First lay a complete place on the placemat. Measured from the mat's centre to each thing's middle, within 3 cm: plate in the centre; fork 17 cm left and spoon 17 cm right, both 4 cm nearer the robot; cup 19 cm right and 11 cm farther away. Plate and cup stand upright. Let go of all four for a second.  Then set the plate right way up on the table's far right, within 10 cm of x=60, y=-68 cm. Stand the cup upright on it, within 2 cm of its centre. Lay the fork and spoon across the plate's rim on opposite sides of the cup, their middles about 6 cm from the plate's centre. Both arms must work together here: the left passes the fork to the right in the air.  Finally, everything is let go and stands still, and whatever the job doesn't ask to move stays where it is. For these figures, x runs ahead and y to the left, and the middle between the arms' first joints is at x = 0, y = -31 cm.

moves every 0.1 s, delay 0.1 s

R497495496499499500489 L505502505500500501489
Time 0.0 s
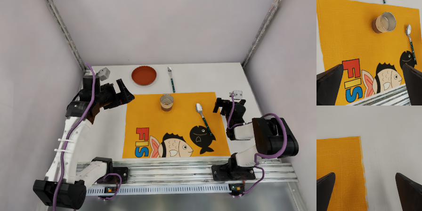C557 R589708387509524597600501490091 L458662362539556573586450492090

R494489492497498500489 L510504510500499501489
R489481484492495499481 L518507519502498503481
R483474479489493499488 L524507527504498504488
R478479474483490499480 L526507534506496506481
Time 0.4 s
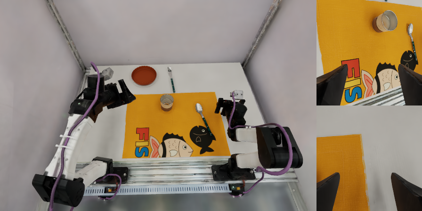C557 R588704384508526596600500491074 L461664364538559571587452493073

R475487470478489498487 L526507538508494506488
R473504463473488498480 L526506540509493506481
R472515457471487497488 L526503541510493506488
R473521455471487497481 L525502541511492506481
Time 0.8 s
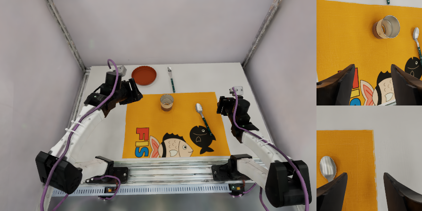C557 R581696377499538593600500501052 L470671372533561572591459494051

R475521456473487496488 L526500542511492506488
R475520458476488497491 L527495542513493505492
R476519460478488497500 L528492543513493504500
R478516464480489498500 L528492543513493504500
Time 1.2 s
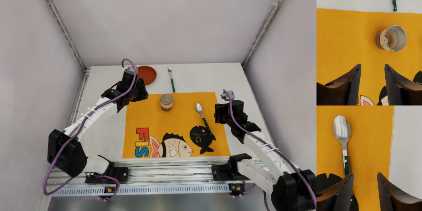C557 R573703364490561579599498515037 L478678382524563574595468497036

R481513468482491499500 L529494542513493504500
R483508475487494500500 L529495541513494504500
R484507478491496501500 L529497540512494504500
R489502487495498501500 L529497540512494504500
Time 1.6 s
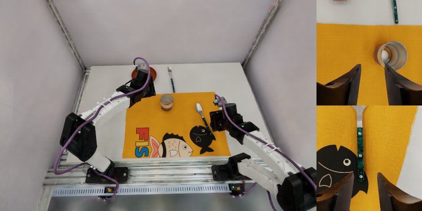C557 R568709354484574566597498525037 L486683392517561578597475499036

R495498494 L529497539512494504500
R500496499 L530499538512494504500
R500495500 L529500537512494505500
R500495501 L529501537512494505500
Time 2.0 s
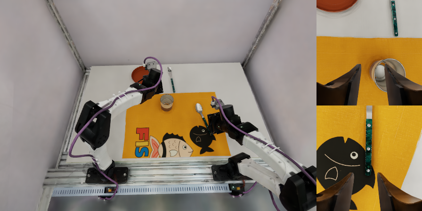C557 R565710351482576562596500528037 L494689401510558581598482502036

R500494501 L529502536511495506500
R500494502 L528502535511495506500
R500494502 L528503534511495507500
R499494503 L527504533510495507500
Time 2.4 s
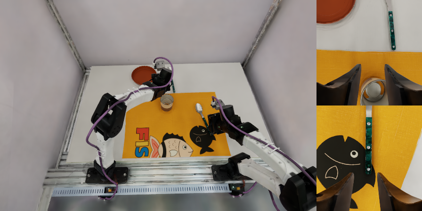C557 R566710351483577562596500527037 L502696411503554584599488505036

R499495503 L527506533510495507500
R499496503 L526507531509495507500
R500499501 L524506528509496507500
L519502521508496506500
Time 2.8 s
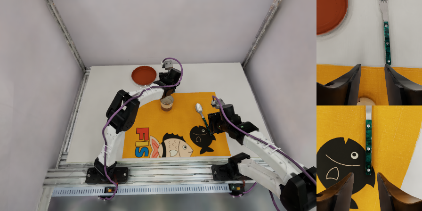C557 R565709351483576563596500526037 L509703421496550586600494508036

L516499517507497505500
L514496515507497504500
L513495514507497504500
L511497511506498504500
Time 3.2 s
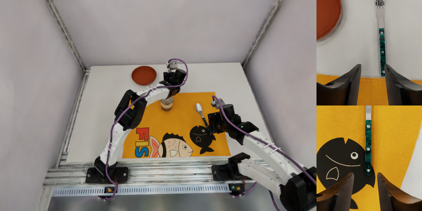C557 R565709351483576563596500526037 L514706426492547588599498510036

L509496507504498504500
L509495506504499503500
L509493506504499502500
L508496505503499502500
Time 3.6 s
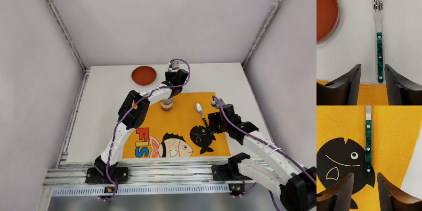C557 R565709351483576563596500526037 L515708429490545589599500511036

L509499505503499503500
L509500505503499503500
L507499503502499503500
L505497500502500503500
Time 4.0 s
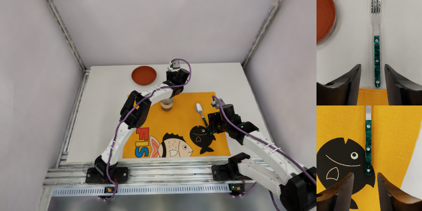C557 R565709351483576563596500526037 L517709431489544589599500512036

L504494499502500503500
L504492499502500502500
L504492499
L504492499
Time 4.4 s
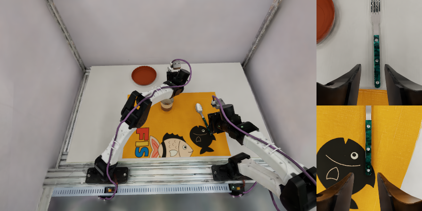C557 R565709351483576563596500526037 L517709431489544589599500512036

L504493499
L503494500
L501497500
hold
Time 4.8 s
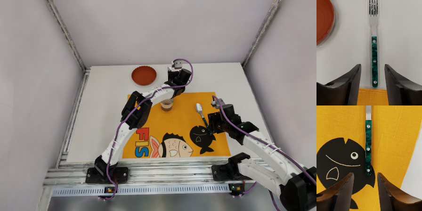C557 R565709351483576563596500526037 L519707430489542590599501511036

L498502501
L499503500
L499503500
L499502501
L499502501
L499502501
hold
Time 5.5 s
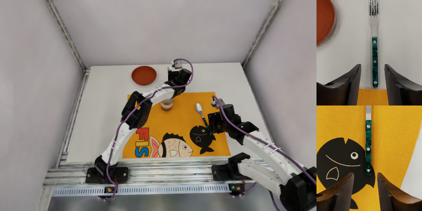C557 R565709351483576563596500526037 L518707430489542590599502512036

hold
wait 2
R499505505 L500506504
R499510509 L501511507
R498518516 L503520512
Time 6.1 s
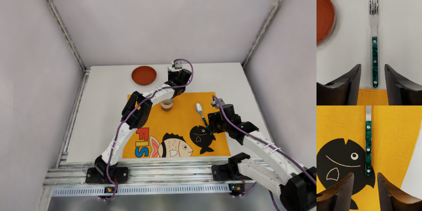C557 R565709352483575564596500526037 L519708431488542590599502512036

R498524520 L504525515
R498526521 L504525517
R498523522 L502522518
R498512518503498501500 L501511514
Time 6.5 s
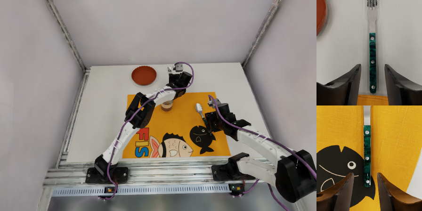C557 R565717356485578561597499525037 L520718433487544589599504512036

R497510516504498501500 L502506513502501497500
R498511512503498501500 L504504512503501497500
R499513509 L505503512503501496500
R500514506 L503507510502501497500
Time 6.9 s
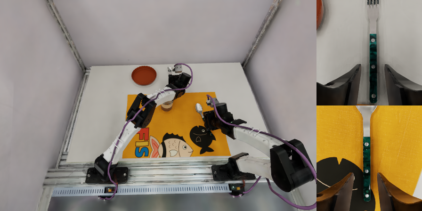C557 R564720360484576563597499526037 L519722436487543589599504513036

R500511506 L501507508
R500510505 L502504509502502497500
R500510503 L503501509502502497500
R501510503 L503501509502502497500
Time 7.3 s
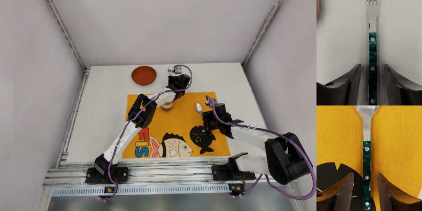C557 R563723362483576563597500526037 L519725437486543589599505513036

R501511503 L503502509502502497500
R501510502 L503502508502501497500
R502508500 L502501507502501497500
R502506499 L502499506501501497500
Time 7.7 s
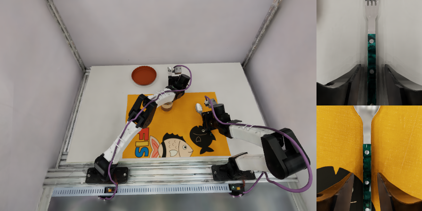C557 R563726363483575564597500526037 L519727438487543589599504513036

R502504499 L501499505
R502504499 L501499504
R502505498 L501499504
R502505498 L501499503
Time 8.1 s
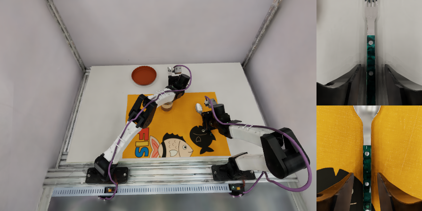C557 R563725363483575564597500526037 L519727439487543590599503513036

R502505498 L501499502
R502504498 L502499501
R501502499 L502499501
R500500499
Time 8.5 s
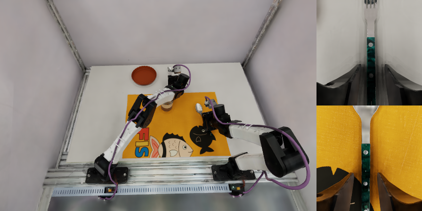C557 R563727363483576563596500527037 L519726440488543590599502512036

hold
hold
hold
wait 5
R500499500500501500464 L499500500500500501464
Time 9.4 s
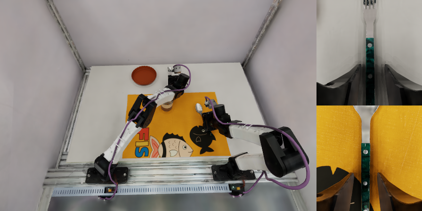C557 R563727363483576563596500527037 L520726440489543590599502512036

R500500500500501500464 L499500500500500501464
R500499500500501500477 L499500500500500500477
R500500500500501500488 L500500499500500500488
R500500500500500500488 L500500499500500500488
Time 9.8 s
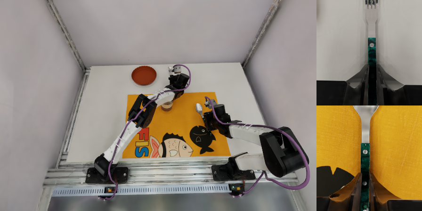C557 R563727363483576563596500527012 L520726440489542590599502512012

R500500500500500500488 L500500499500500500488
R500496500 L499495500
R500492500 L499490499
R500483500 L499480499
R500474500 L499469498
R499464500 L497460495
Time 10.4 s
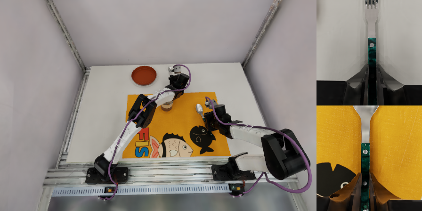C557 R564726361483577562596499527013 L520726440489543590599502512012

R497456500 L496451492
R497465501 L496453494
R498479499 L497457496
R500493499 L498466498
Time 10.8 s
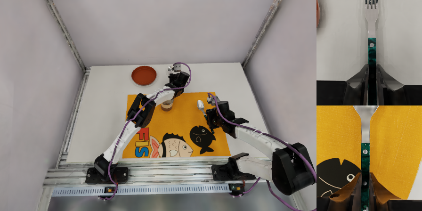C557 R564716361482574564596500528013 L519722439488544589599503512012

R500496500 L497475497
R498493504 L497478496
R498492506 L498478497
R497492507 L499477498
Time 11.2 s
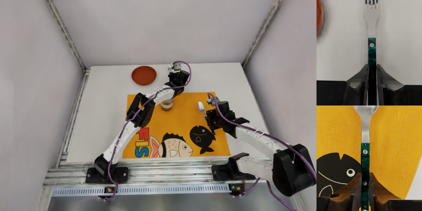C557 R564716359483577562596500528013 L518720439488544589599503512012

R498493507 L500479500
R499497504 L500487500
L500497499
L500506499
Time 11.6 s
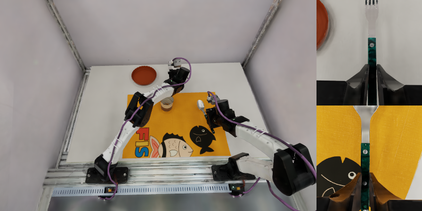C557 R563714361483576563596500527013 L518712439489542590599501512012

L500509499
L500508499
L500508500
L500508499
L500507500
L500507500
L500507500
L500507500
L500507500
L500507500
L500507500
L500505500
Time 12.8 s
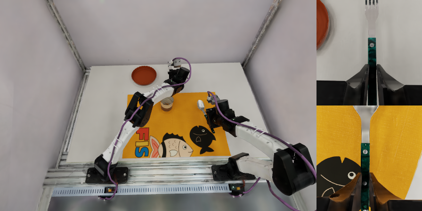C557 R563714361483576563596500527013 L518713438489542590599501512012

hold
hold
L501496500
L501497500
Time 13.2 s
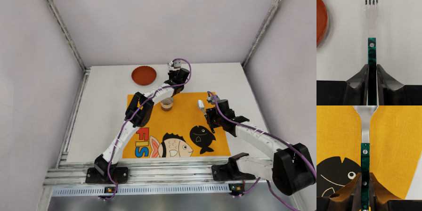C557 R563714361483576563596500527013 L518715438488543590599502512012

R499501495500502500490 L499482498
R498503489500505500490 L497468495
R499504488500505500490 L497466494
R501506482500509500490 L495451491
R505512475498513500490 L494435488503501498490
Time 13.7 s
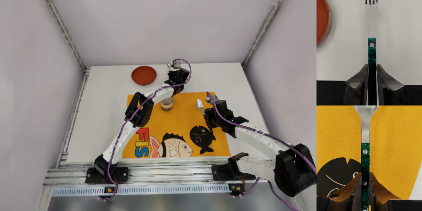C557 R561713360483574565597500525013 L517715437487545588599505512012

R505516468497516499490 L492424485504501497490
R507525468495517499490 L490430479504501497490
R511532471495519498490 L489443475503501498490
R515538478495516497490 L487463468
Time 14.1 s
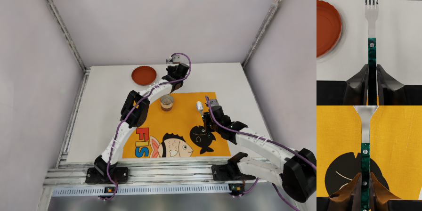C557 R558714355487573567599502517013 L514701434488543589599503512012

R516537485496512496490 L486474466
R513530492498508497490 L486479464502502498490
R510523496500505498490 L486475465504502496490
R507515498500504499490 L487471466506501494490
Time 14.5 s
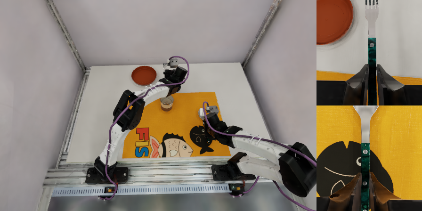C557 R560723351495576565600501508013 L509701422487547587599508510012

R507511497500503499490 L488469468507501493490
R508508496499503498490 L489472468507501493490
R509508494499503498490 L489478467507501494490
R510509493498502497490 L488482467506500495490
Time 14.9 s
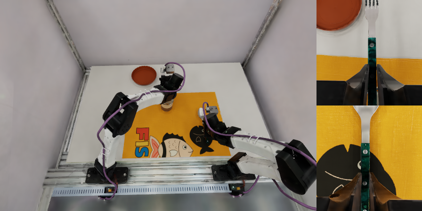C557 R560724352494575566600502507013 L504699411489546588599507509012

R510509493498502497490 L487485466506500495490
R509508494498502497490 L486484466506500495490
R507506495 L485484465505500495490
R504503497 L484483465505500495490
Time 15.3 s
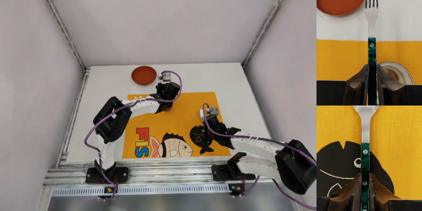C557 R561726350496575565600500506013 L500701399490546588599507508013

R503502498 L484484465505500495490
R501501499 L483488463505500495490
L482491463504500495490
L482493463504500496490
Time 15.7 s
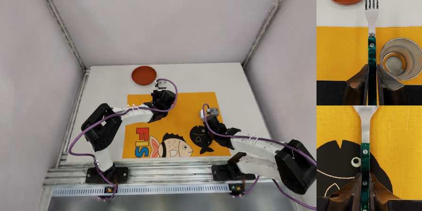C557 R562726350497576565600499505013 L494700387491545589600506507013

L482495464503500496490
L482497464503500496490
L481500464503500497490
L480504464503499497490
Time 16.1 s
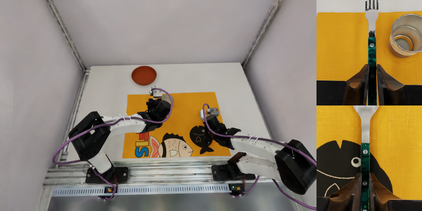C557 R562726350497576565600499505013 L489701375493544590600505505013

L480506464503499497490
L480509465502499497490
L480511465502499498490
L479514466
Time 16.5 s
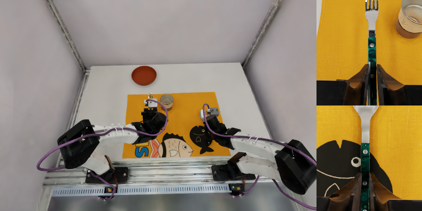C557 R562726350497576565600499505013 L484704363495543590600503504013

L478518466
L478525469
L478527473
L482521482
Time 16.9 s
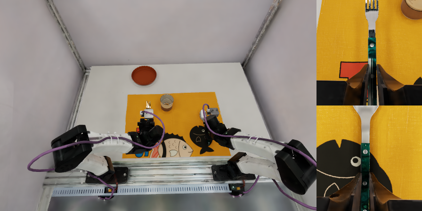C557 R562726350497576565600499505013 L481710353497542590600502502012

L485520489
L489520493502498500490
L490523494
L492521496
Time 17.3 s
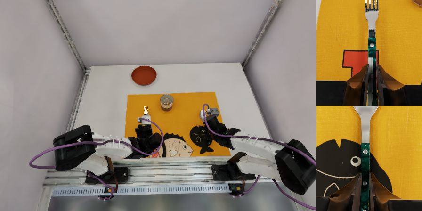C557 R562726350497576565600499505013 L478717349496543590600502504012

L496514499
L498510500
L497509500
L496507500
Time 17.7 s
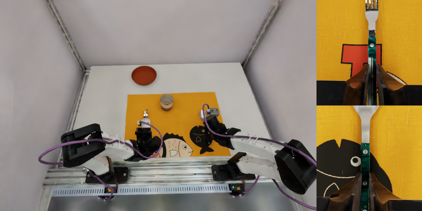C557 R562726350497576565600499505013 L477722348496543590600501503012

L495508500
L495508499
L494510499
L493507499
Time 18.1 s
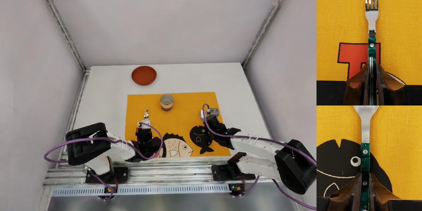C557 R562726350497576565600499505013 L478724348497542591600500504012

L494504499
L494501499
L494501499
L493502499
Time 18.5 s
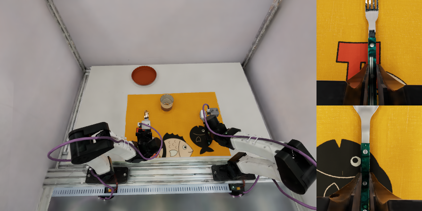C557 R562726350497576565600499505013 L478725348497542591600500504013

L493502499
L493502499
L495501499
L498501499
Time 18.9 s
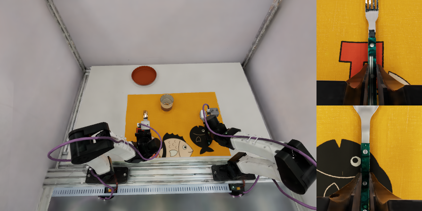C557 R562726350497576565600499505013 L477725348496541591600501504013

hold
hold
hold
hold
